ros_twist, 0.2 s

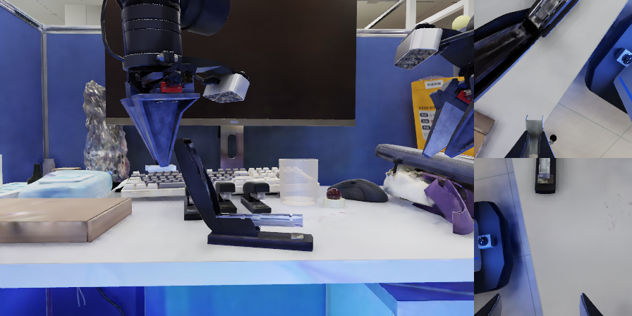R 306 -225 116, 9 56 -82, 98 -18 -2, 55. L 303 79 106, 10 -4 -99, -85 -52 -6, 9. Camera -32 -5 117, 100 1 -4, 1 -100 0

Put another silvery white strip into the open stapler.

right_twist: {linear: {x: 0.000, y: 0.000, z: 0.000}, angular: {x: 0.00, y: 0.00, z: 0.00}}
right_gripper: {position: 0.056}
left_twist: {linear: {x: -0.016, y: -0.168, z: -0.004}, angular: {x: 0.03, y: -0.04, z: -1.16}}
left_gripper: {position: 0.000}
